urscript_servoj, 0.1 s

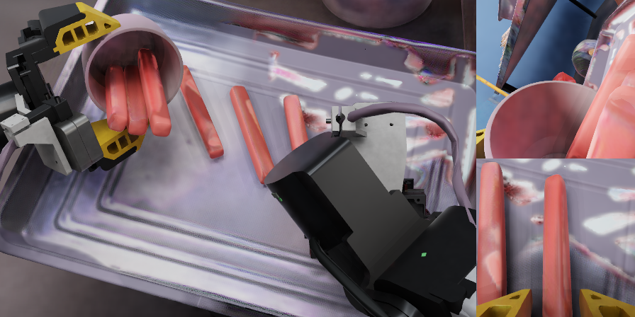R joints 45 77 37 -17 30 35, 275 -68 274, 69 0 -73, 1 -100 1, 30. L joints 12 100 32 66 77 60, 354 144 362, 43 -90 -1, -48 -22 -85, 84. Camera -2 0 845, 48 7 -87, 3 -100 -6
servoj([0.7873, 1.3523, 0.6504, -0.2891, 0.5203, 0.6163]) # right
rq_move(174) # right
servoj([0.2144, 1.7480, 0.5622, 1.1518, 1.3390, 1.0456]) # left
rq_move(28) # left

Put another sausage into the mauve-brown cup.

servoj([0.7726, 1.3758, 0.6540, -0.2887, 0.4975, 0.5988]) # right
rq_move(56) # left
